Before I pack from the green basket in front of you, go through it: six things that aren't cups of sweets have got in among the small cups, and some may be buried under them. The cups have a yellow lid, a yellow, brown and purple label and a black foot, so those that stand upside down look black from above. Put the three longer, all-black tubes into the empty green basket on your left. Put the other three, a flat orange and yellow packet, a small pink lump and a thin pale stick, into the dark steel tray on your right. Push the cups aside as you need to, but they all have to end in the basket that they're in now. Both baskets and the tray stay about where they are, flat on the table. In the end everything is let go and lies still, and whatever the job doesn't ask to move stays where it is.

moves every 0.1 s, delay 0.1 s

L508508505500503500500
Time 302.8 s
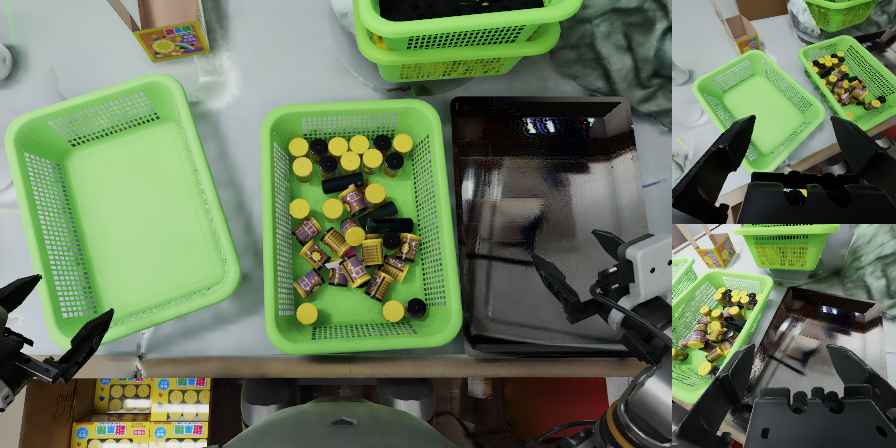C577 R572635275468559574594509534082e575632211 L438617258535561571591495460082e426612196

L516516509500506500500
L525523513499509500500
L529527514498510501500e499506506
L530528515498510501500e499501504
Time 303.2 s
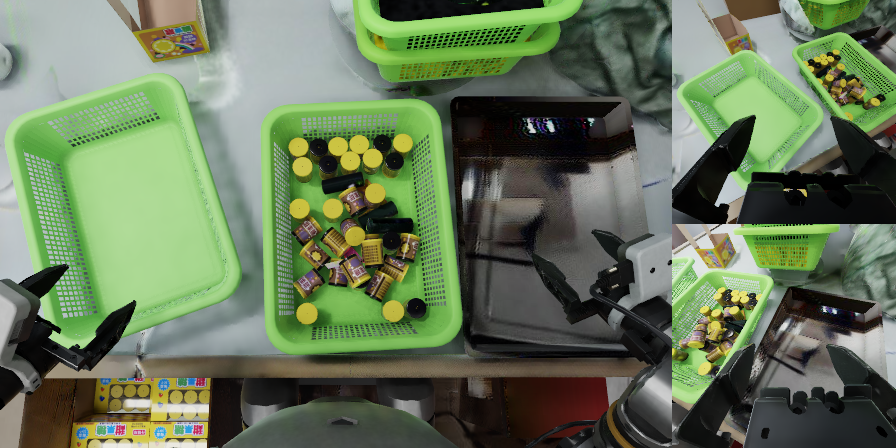C577 R572635275468559574594509534082e575632211 L443622261539561569589495454082e426615198

L533525515499511500500
L534522517499512500500
L535522518499512501500
L536523516498512501500
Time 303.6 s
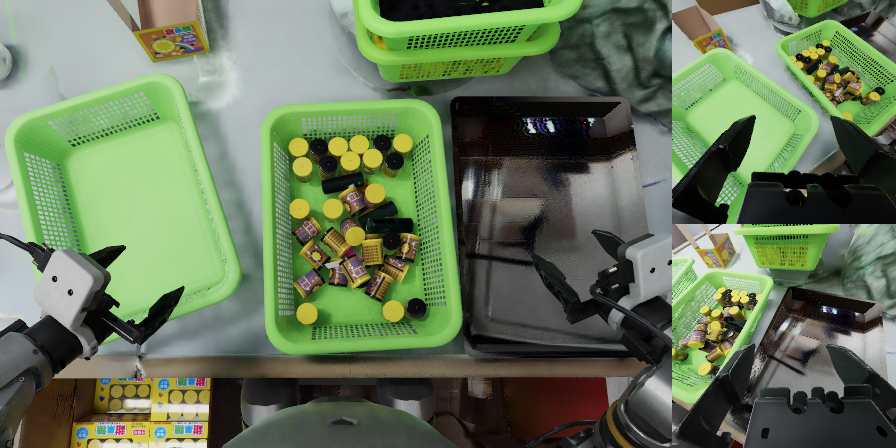C577 R572635275468559574594509534082e575632211 L453631267546563562583494444082e425615202

L537521515498512501500
L538520514497512501500
L539517513497512501487
L539517512496511501487
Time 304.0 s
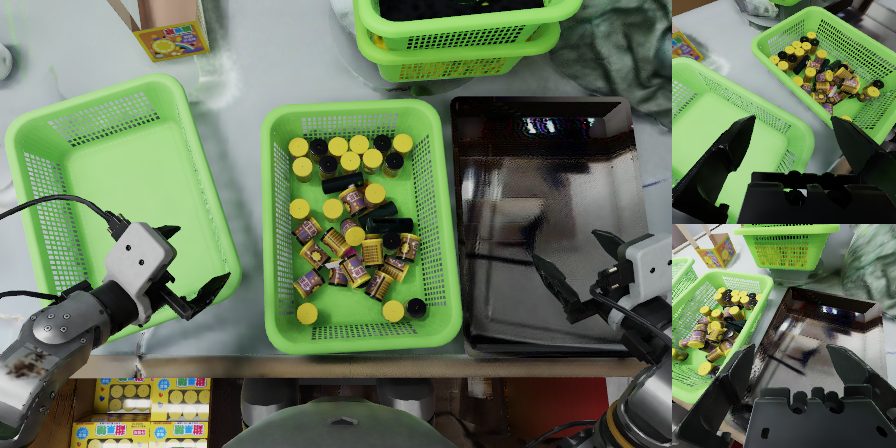C577 R572635275468559574594509534082e575632211 L465637272553566553574495433079e423611211

L534514509497510501493e503454532
L534514508496509501490e504486537
L536514508495509500491
L539519504492511501495
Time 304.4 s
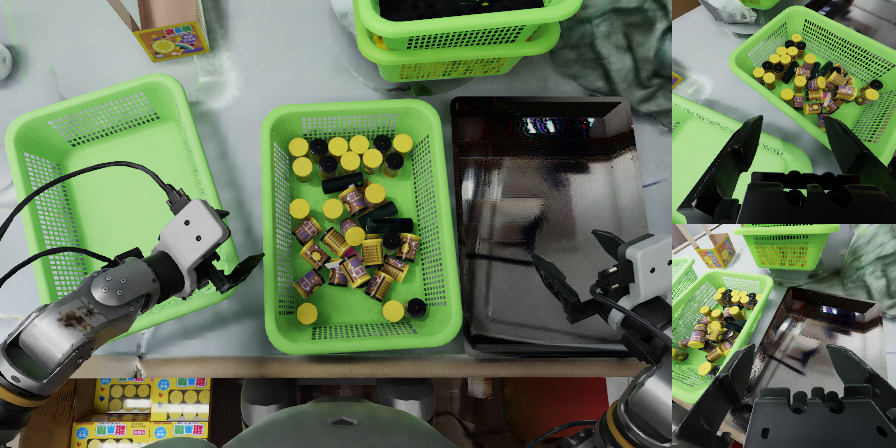C577 R572635275468559574594509534082e575632211 L478638279559565548564498423063e424602224

L530531498487510508490
L530520505492509509490
L533513511496510509495
L532512511496509509491
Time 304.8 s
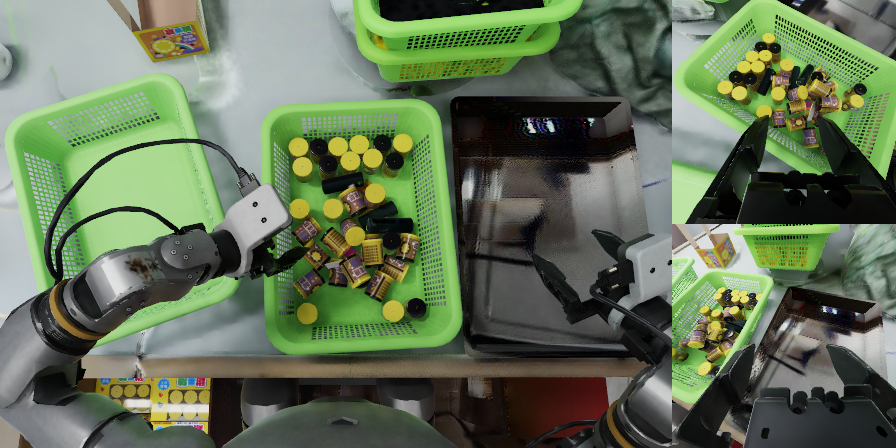C577 R572635275468559574594509534082e575632211 L492645280562572531552491415051e431614242

L533510513497509508491
L534508513498509508495
L521504510500505506500
L521504509500505505491
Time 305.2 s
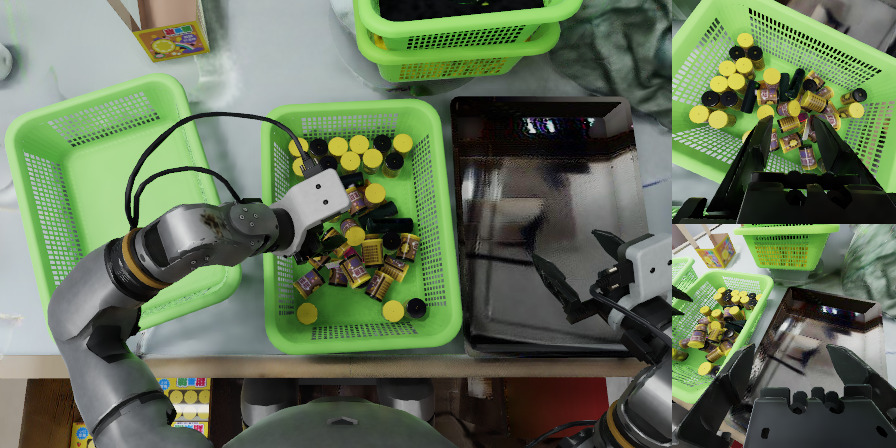C577 R572635275468559574594509534082e575632211 L505649283559578519543490410043e443616255

L527504510500506505491
L535503510500509505495
L523503510501506505500
L518504509501504503500
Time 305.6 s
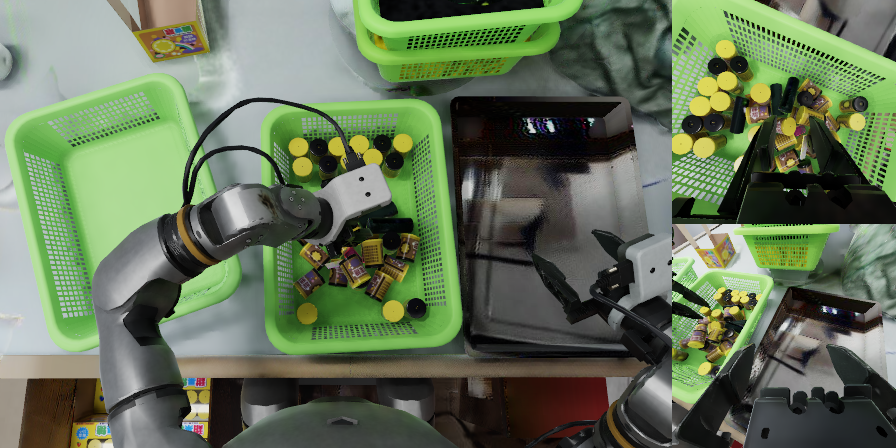C577 R572635275468559574594509534082e575632211 L514652284555582512536489408034e453615261

L516503508502504502500
L518502507503504501500
L514500508503504501500
L513498506503504500500
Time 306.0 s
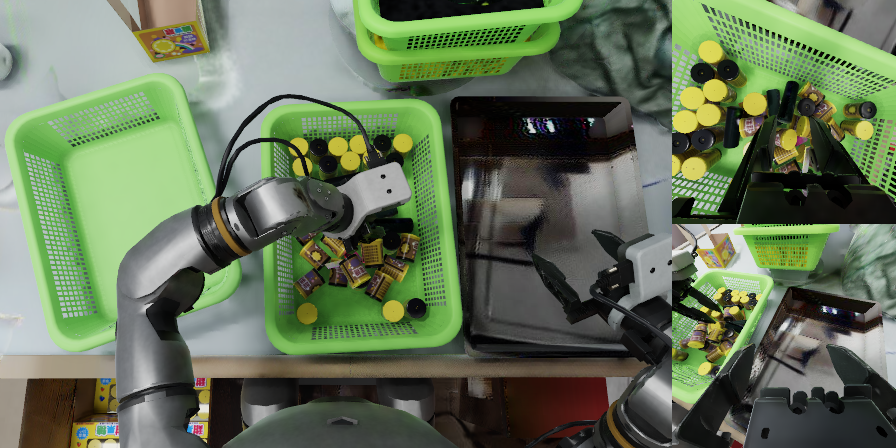C577 R572635275468559574594509534082e575632211 L519657285553585508534488407034e460615263

L511496506504503500500
L510495505504503500500
L511494505503503500500
L511494506503503499500
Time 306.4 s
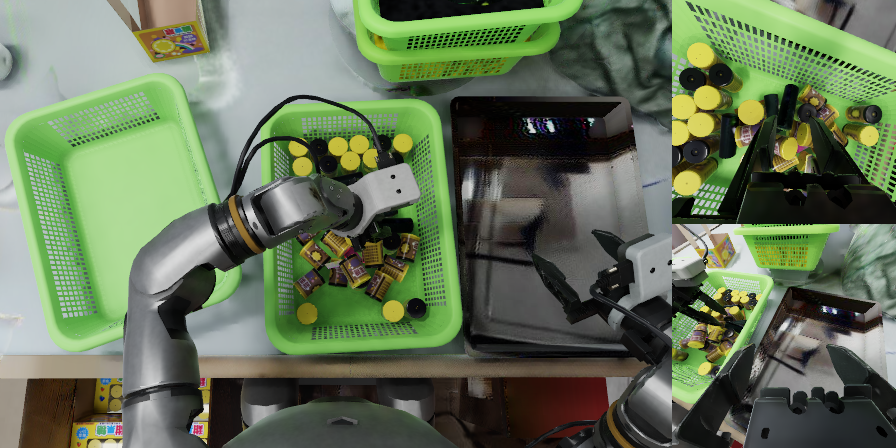C577 R572635275468559574594509534082e575632211 L521659286551586506532487406034e463615264

L510494506503503499500
L509493505504503499500
L508491504504502499500
L506490504504502499500
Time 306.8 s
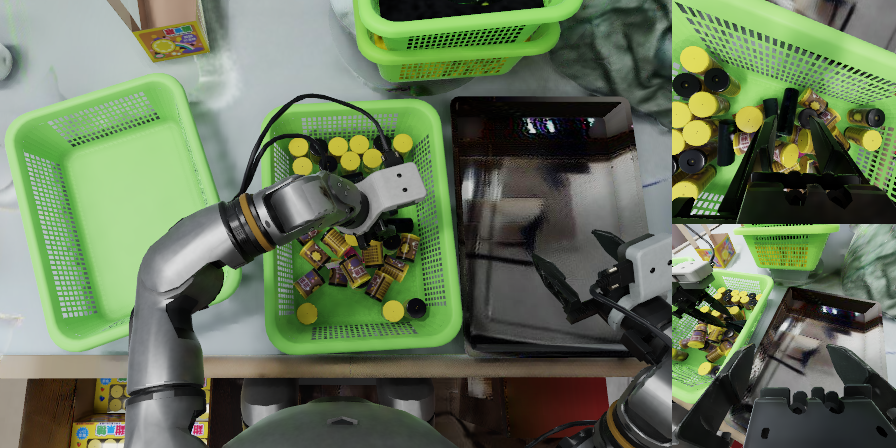C577 R572635275468559574594509534082e575632211 L523660286551586504531487406034e465614264

L505490504504502499500
L505490504504502499500
L505490504504502499500
L505492503503501499500
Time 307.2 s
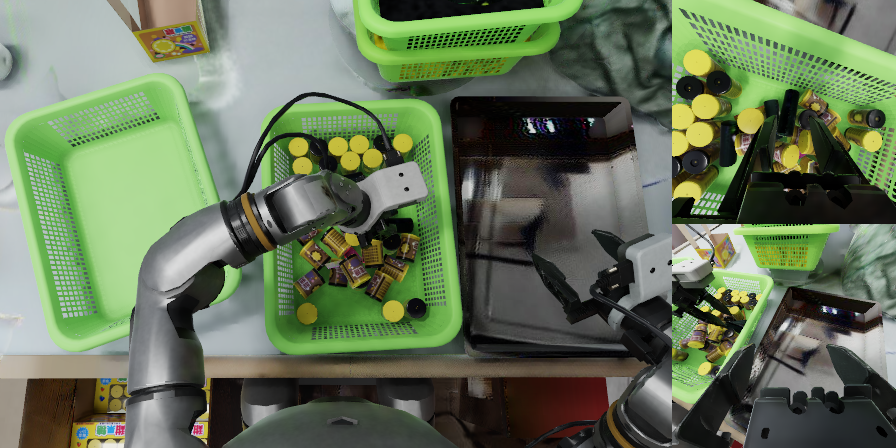C577 R572635275467559574594509534082e575632211 L523659287551586505530488405034e465614264

L504494501
L502496501
L501498501
hold
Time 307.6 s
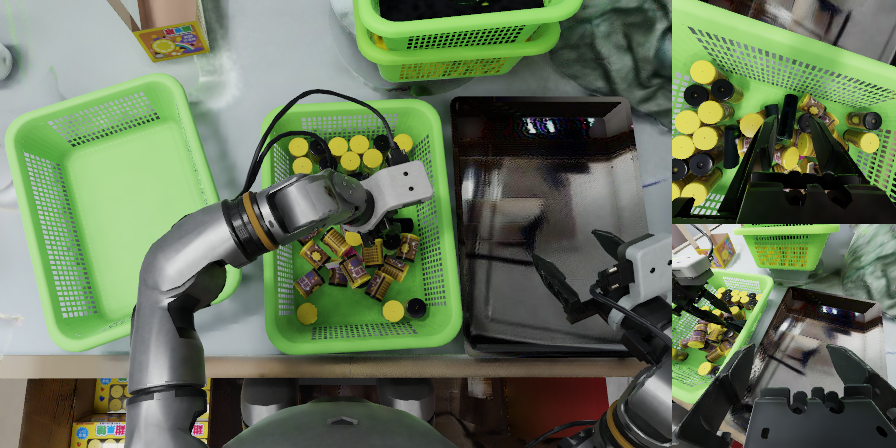C577 R572635275467559574594509534082e575632211 L524658287552585506529489405034e466613265

hold
L501509499502502501500
L502518497504504503500
L506529497506505504500
L509534498505505505500
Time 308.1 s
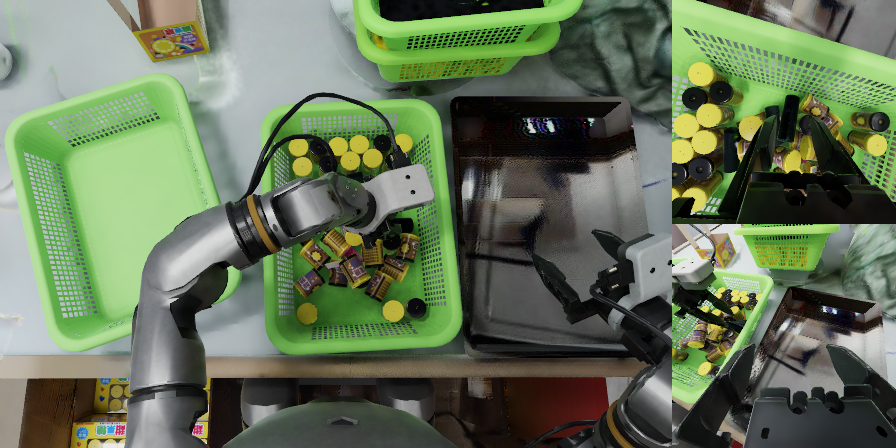C577 R572635275467559574594509534082e575632211 L525661287551586508527493404034e467615264

L510530501504503503500
L507525504502501502500
L504522502
L503521501
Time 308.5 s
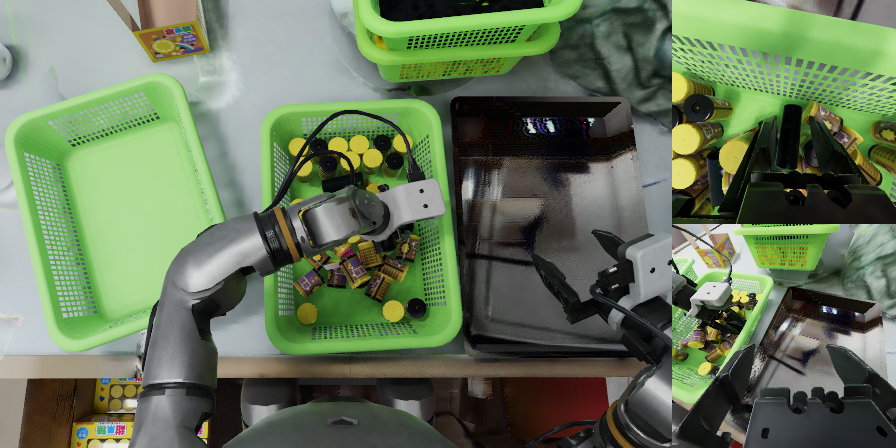C577 R572635275467559574594509534082e575632211 L530668288550586510523498403034e471618264

L502523500500500503500
L500526498499499504500
L495525495498499506500
L500500500500500500500
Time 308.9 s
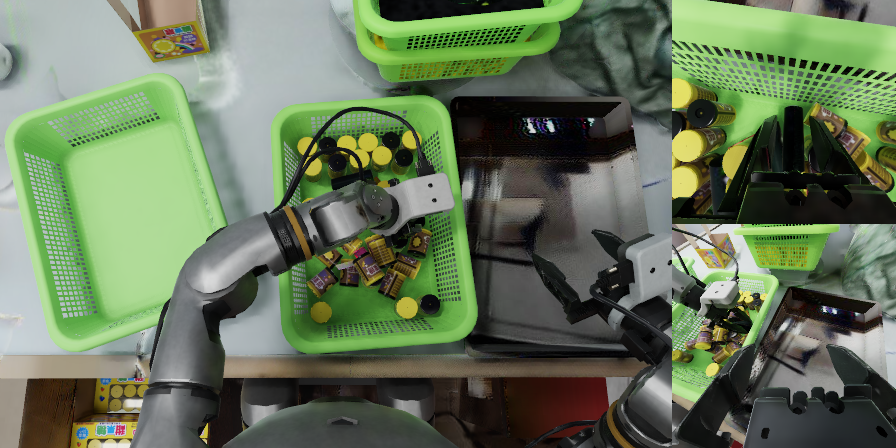C577 R572635275467559574594509534082e575632211 L533668290553584512523500403034e474618263

L500500500500500500500
L493500499
L497500499
L500501497
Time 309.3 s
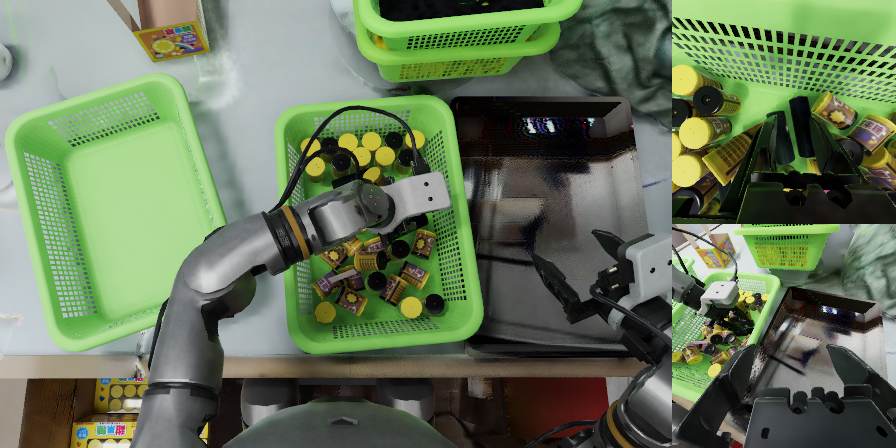C577 R572635275467559574594509534082e575632211 L532669291552584513523501403033e474618263

L500502497
L500502497
L500502497
L500501495496495500500
L500501494494490500500
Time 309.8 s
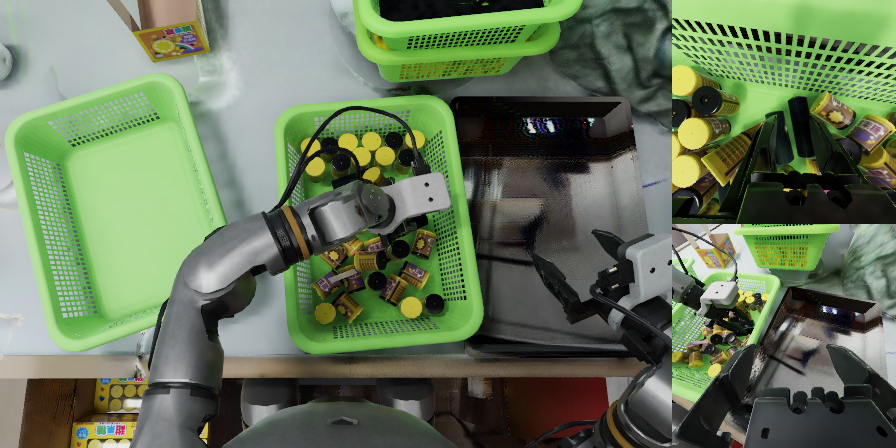C577 R572635275468559574594509534082e575632211 L532669290552584513524500403033e474619263

L501500492492484500500
L501500492491481500500
L500502492491481500500
L500504493492483500500
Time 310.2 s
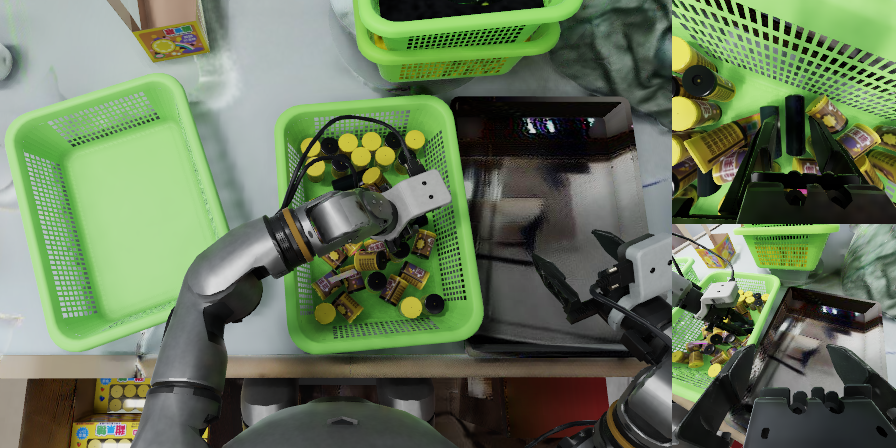C577 R572635275468559574594509534082e575632211 L532669288549586516542493409033e474621262

L500507496495489500500
L500510497497494500500
L500513498
L501514497
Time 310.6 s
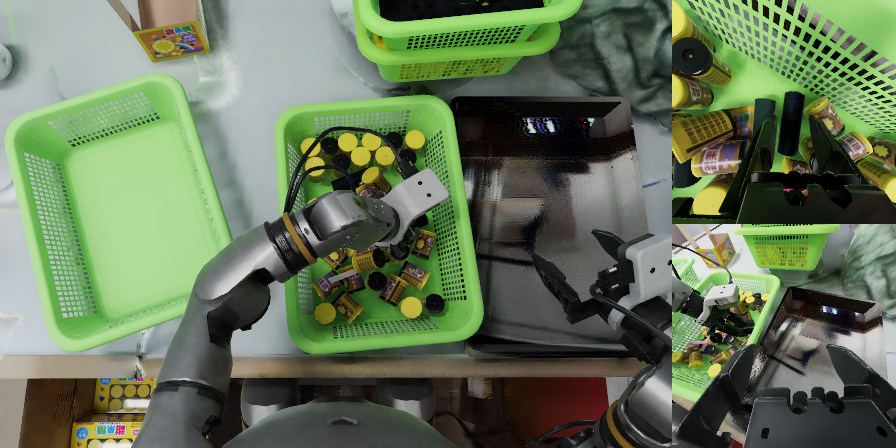C577 R572635275467559574594509534082e575632211 L532671288547586517553488416033e475624261

L501515497
L502512497
L502508498
L501505497
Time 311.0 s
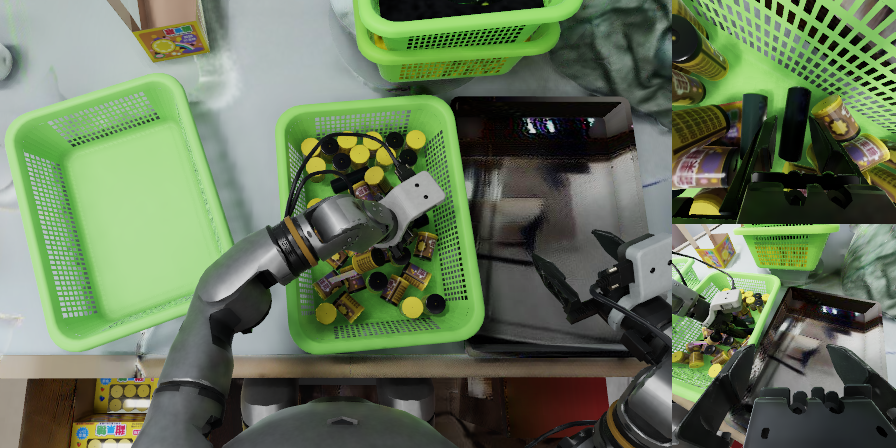C577 R572635275468559574594509534082e575632211 L532674288547587517554487417033e476626260

L501504497500501501467
L501504496500501501467
L500504497500501501479
L500504498500501501478
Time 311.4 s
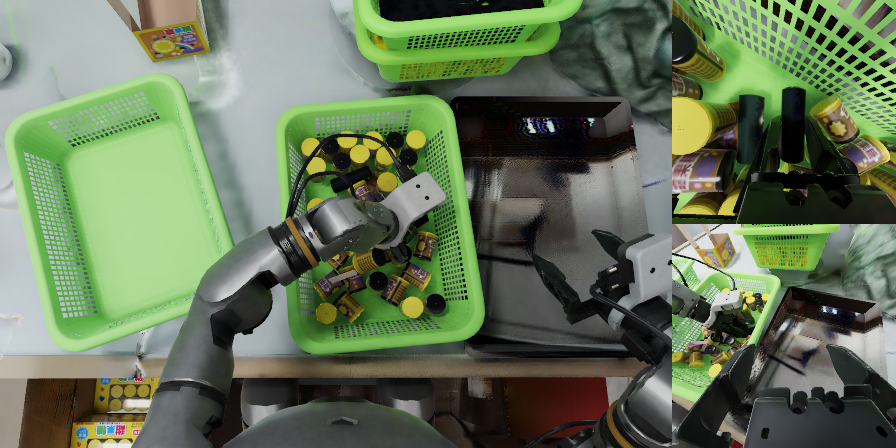C577 R572635275468559574594509534082e575632211 L533674287547586517554487417022e476626260

L499504498500501501479
L499496498
L498488498
L498472498
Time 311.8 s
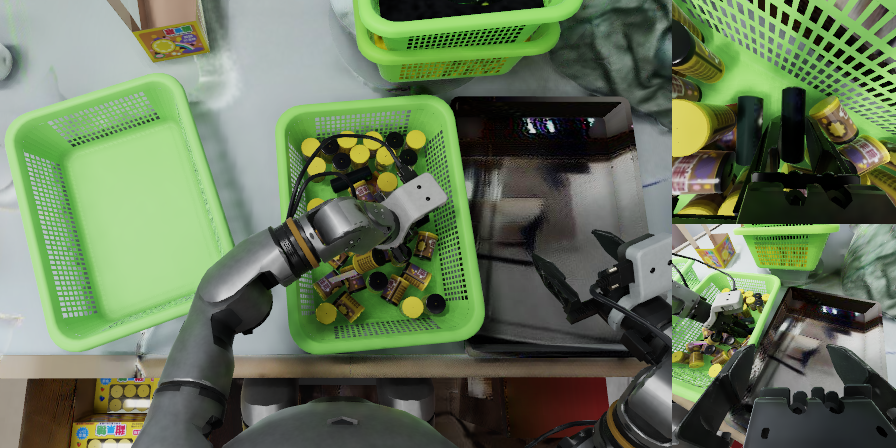C577 R572635275468559574594509534082e575632211 L532674287547587517553488416022e476625260

L501458500499501498490
L492456503
L482461504499502498490
L487475502
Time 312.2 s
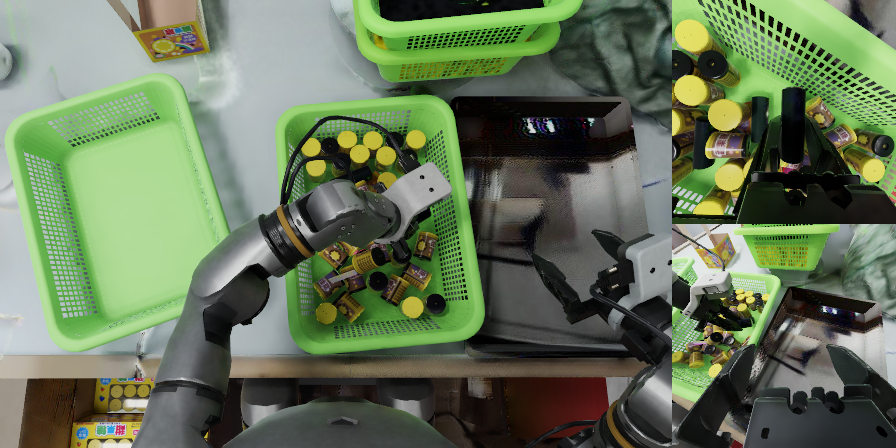C577 R572635275468559574594509534082e575632211 L530663288546587516553488416022e475621262

L496486500
L503493498
L503494499
L503494500
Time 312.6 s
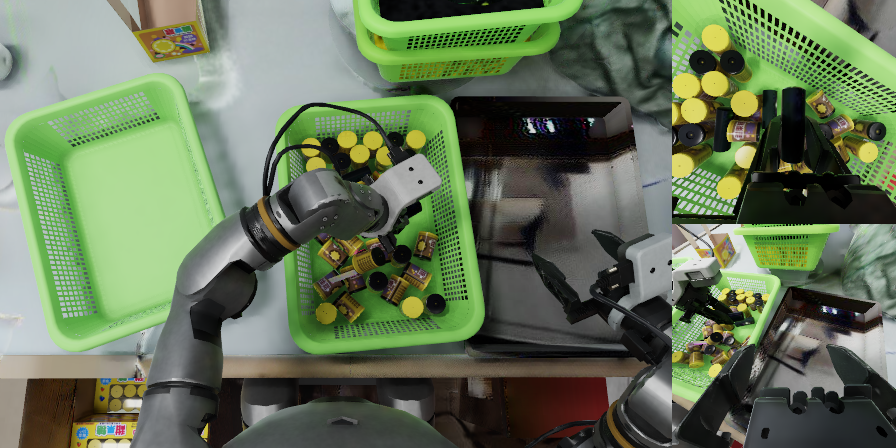C577 R572635275468559574594509534082e575632211 L527659288546587516552488415022e472620263

L503494500
L502495500
L501497500
hold
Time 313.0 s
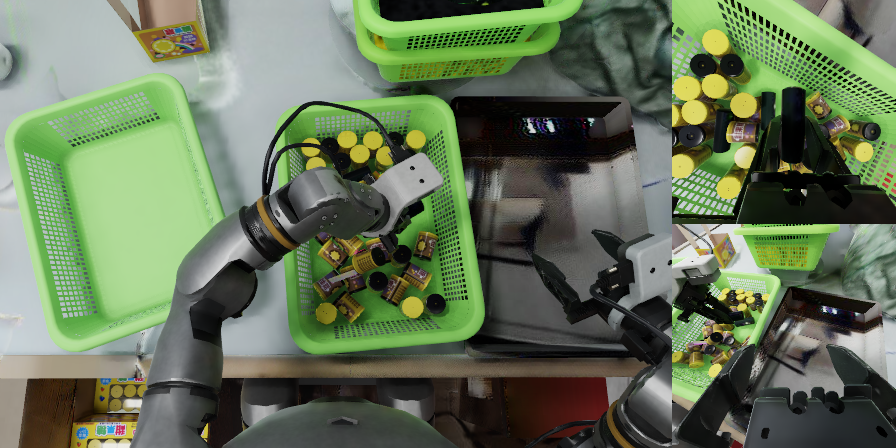C577 R572635275468559574594509534082e575632211 L528658288547587515551487415022e472619263

hold
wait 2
L489495498502500498490
L477490496503501496490
L467487492504501494490
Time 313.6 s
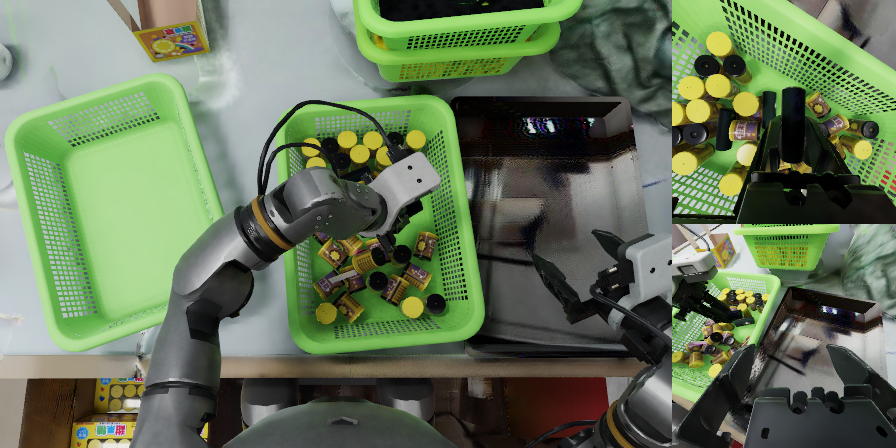C577 R572635275468559574594509534082e575632211 L525657288549586516551487415022e469620263

L468484488504503493490
L467483486504502493490e454497488
Re503495495 L479487491503502495490e467491492
Re503495494 L481489487502502495490
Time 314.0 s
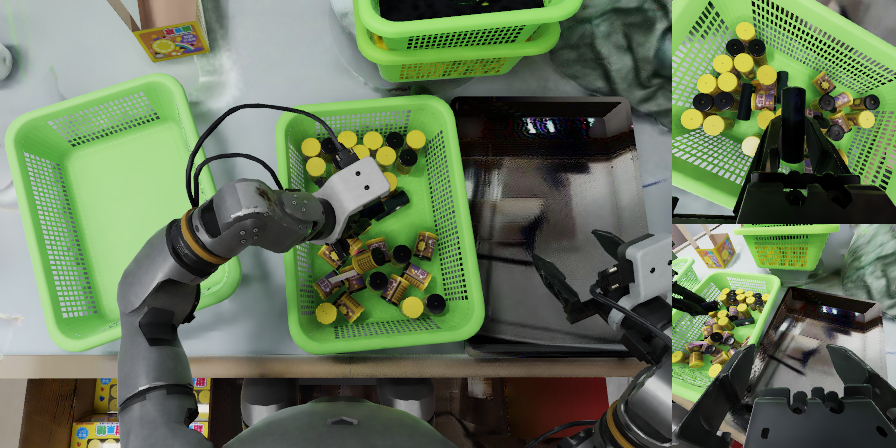C577 R572635275468560574594509534082e575632211 L512652286553582522551489415022e454621259

L480490484501502494490
L466487485503500494490
L479489489502500495490
R500501502499498498500 L480488488503501495490
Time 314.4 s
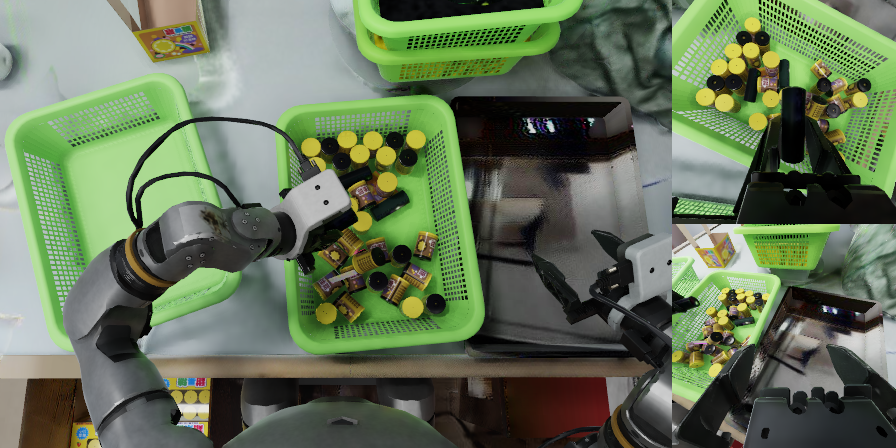C577 R572635275468560573594509534082e576631210 L502648282558578523550489414022e442619253

R498503503499496497500 L475489487502500495490e470489474
R497505503498494497500 L465490485503498496490e464485463
R497504502498495498500 L478491491503499497490
R496505503497493496500 L478493491503499498490
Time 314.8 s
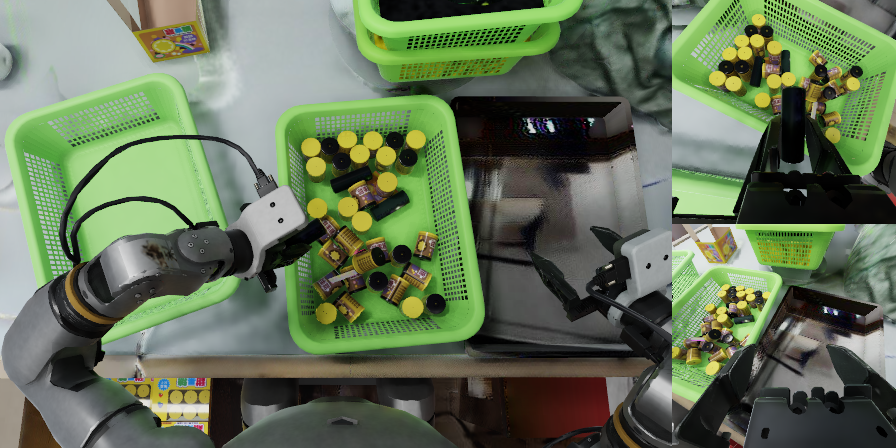C577 R572636276467561572592507538082e576630210 L493645276560576525549489414022e432615244

R494506505496490495500 L472492491504498498490
R493507507496487494500 L460493490504496500490
R496506505497491496500 L476492495504499499490
R496507504497491495500e507489501 L476493500505500499490
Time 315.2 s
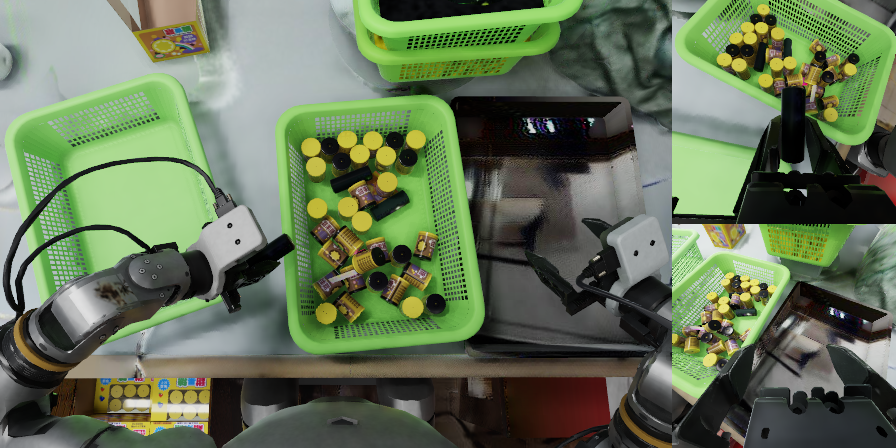C577 R570637277462566565588503548082e579627212 L482644271561575527551489415022e425609231

R495507505496490494500e508486503 L470497502505499500490
R494507506496487493500 L456501502505497503490
R495507504497492497500 L474493508507500501490e498494481
R496506504497492496500 L473494514509500502490
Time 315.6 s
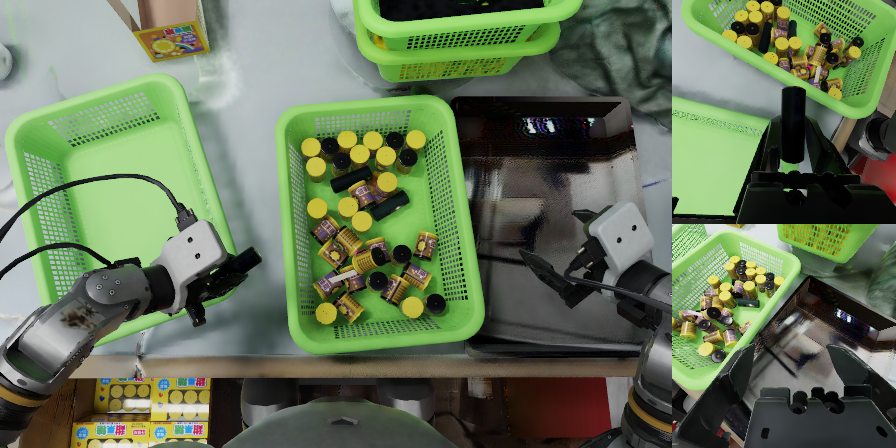C577 R569640279460571558582499558082e581623213 L472646268560575527553488416022e423603220

R495506504497490495500 L468502513507500504490
R495507506496488494500 L456517508502498506490
R497506504497492496500 L467512507502499506490
R498506504497492495500 L469517507500500507490
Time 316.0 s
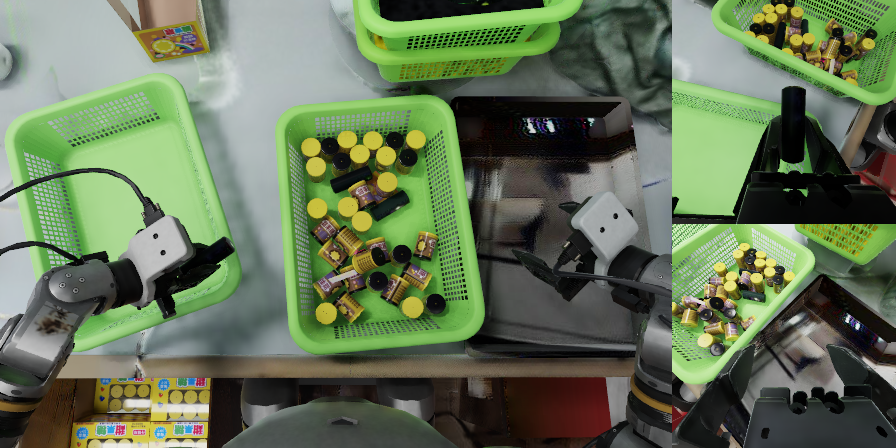C577 R567642280457575550574497567082e582621216 L463646272559574532552495415022e422606216

R497506504497491494500 L469524506498500507490
R497506506497488492500e505484510 L464533505496499509490
R498506503498492495500e504486505 L473527501496500507490
R497506503497492496500 L473529500495500508490
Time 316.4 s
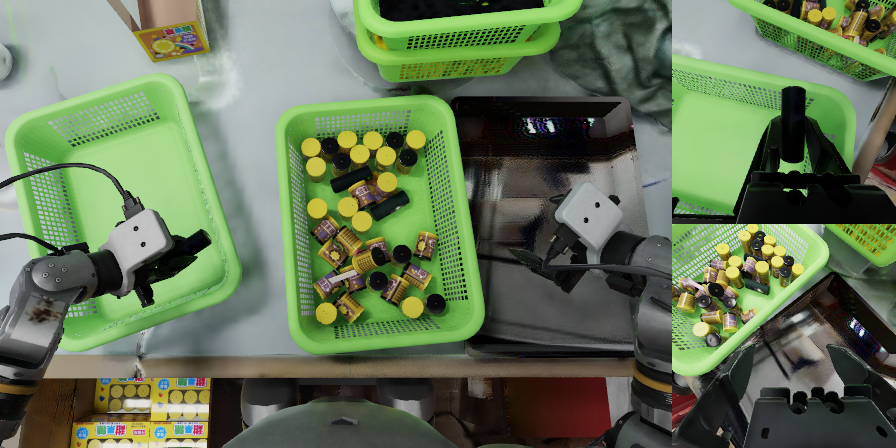C577 R566644282458580542565494576082e583617219 L454652275555577533552499415022e422607217

R495506505497490496500 L472533501494501510490
R496506506497488494500 L467540502492501512490
R499505503498492495500 L475532497492500509490
R499508503497490493500 L479534493492500508490
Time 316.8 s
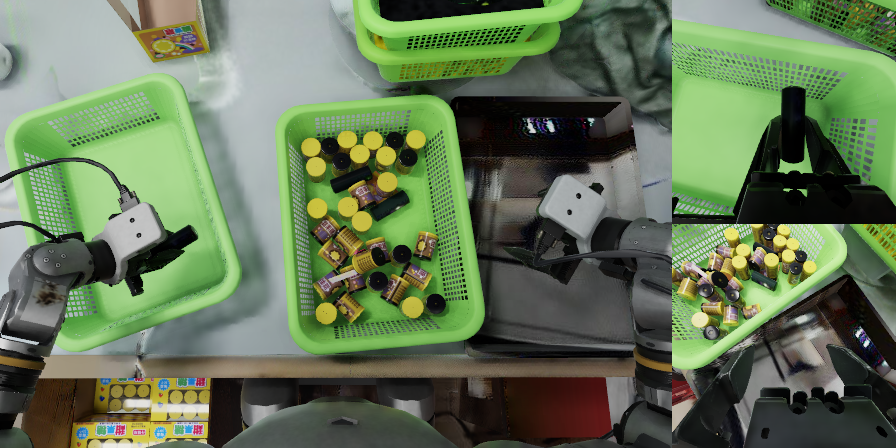C577 R564646283457584534555494583082e584614223 L447660278549582529551500414022e423611221

R497508505496486491500 L482536494494500507490
R496510506495482489500e498487521 L487533496496500505490
R498513504494482489500e497487520 L489528494497500505490
R498514503494482489500 L492518493497500503490
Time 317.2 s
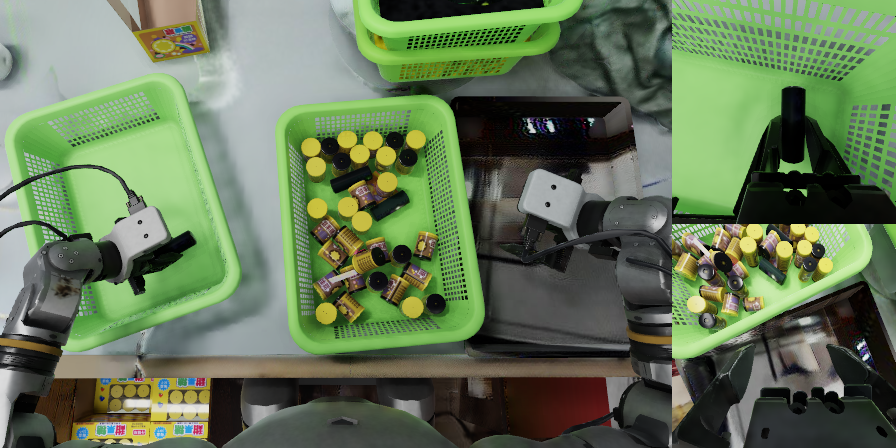C577 R562648285461589524538492592082e583612229 L444670278546585525550499414022e424616223

R496516502493482490500 L493511495498500503490
R496515503494482488500 L493507496498499503518
R496514503494481488500 L494506496498500502518
R494517503494483489500e491496520 L494505496499499502513
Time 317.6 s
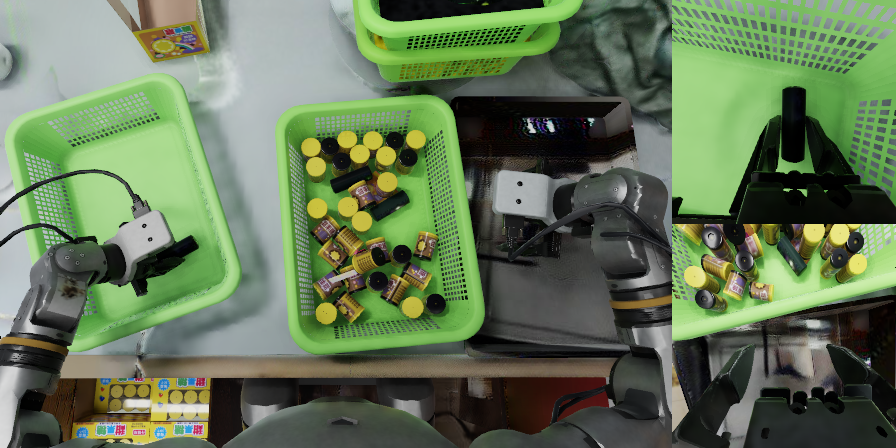C577 R560653286469595508515496599082e580611236 L444673277546586524550498413032e424618223

R491520503495484491500e490497519 L493504495
R490522500496490494500 L492495494
R488522500498496498500 L491486495
R492512502 L494472496502498499500
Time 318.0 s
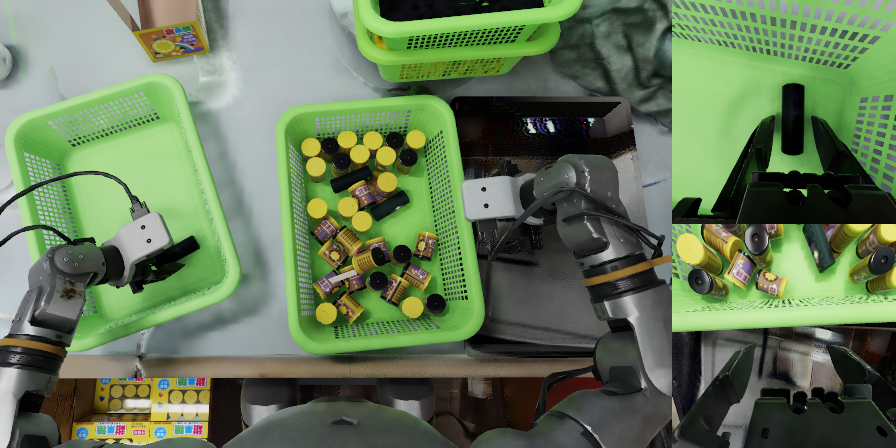C577 R557660286478597497497502600082e577611242 L442672277544586524550499413039e424617222

R497504503 L498466496505498496500
R500499503e501491502 L499472499505498496500
R499498503e501489502 L502473503507498495500
R498498502 L500474503508498495500
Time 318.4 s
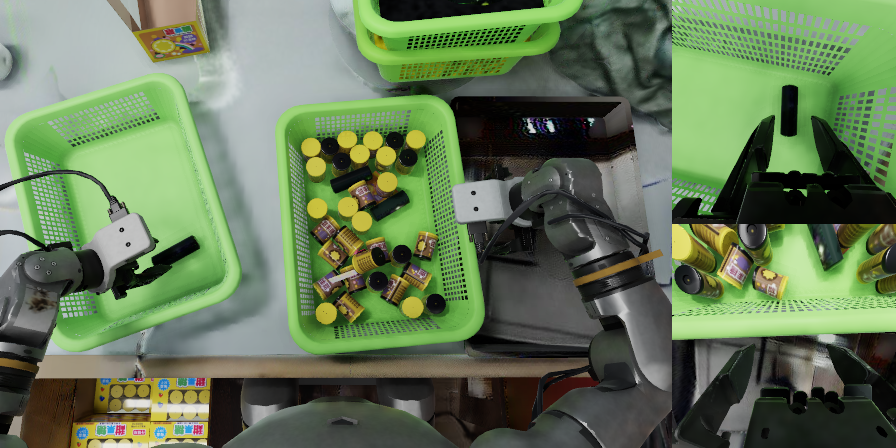C577 R556662286480598497497502600082e577612243 L441663275546584528552500414039e423610219

R496499502 L498473502508498495500e499492487
R498497503 L500474505508498495500e500499489
R499497503 L499480506507499497500
R500497503 L496487501503499500500
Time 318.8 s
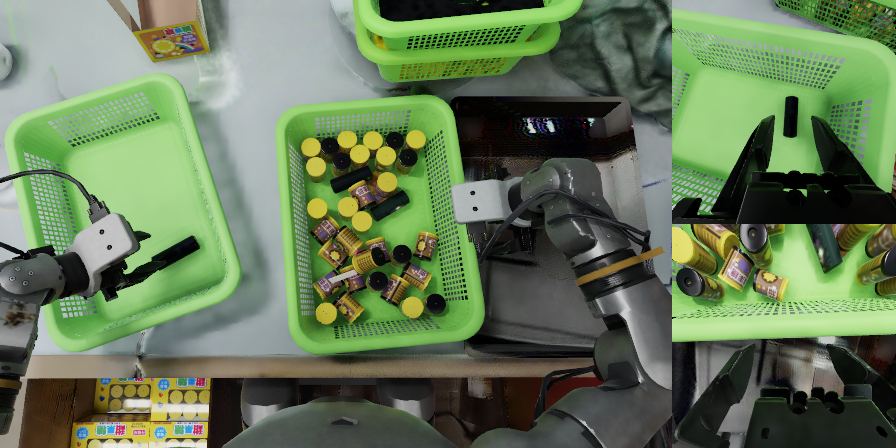C577 R555662286479598497497502600082e577610243 L441655276550579536554504416039e422607215

L497490500502499499500
Re501491501 L497491499
Re501491501 L498492500501499499500
R500502498 L498494499
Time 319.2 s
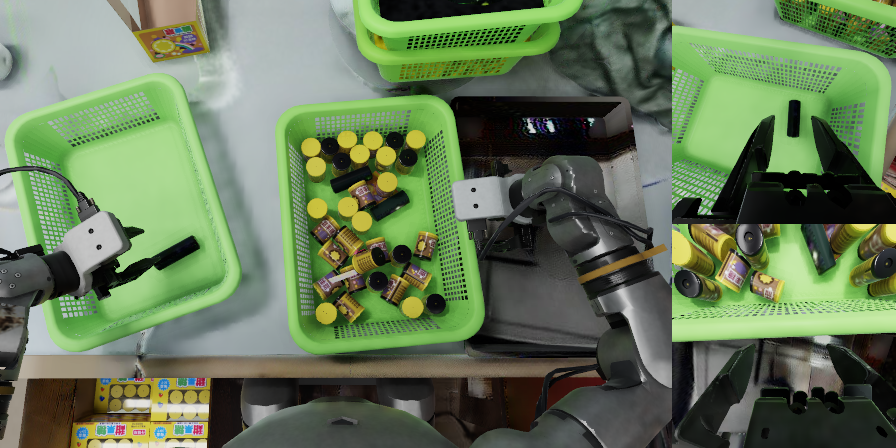C577 R555661287479598499497501600082e577609243 L441651276551577539554507416039e422607214

R499503498 L497494498501499499500
L497494498
L497496498
L498498499
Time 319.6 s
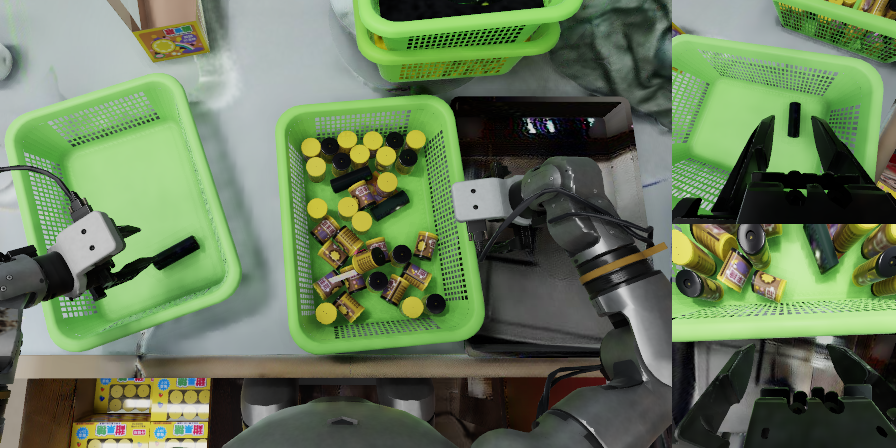C577 R555662286478598498497502600082e577608244 L441649276552576540554508416039e422607213

L498501498
L498502498
L497502498
L497502498
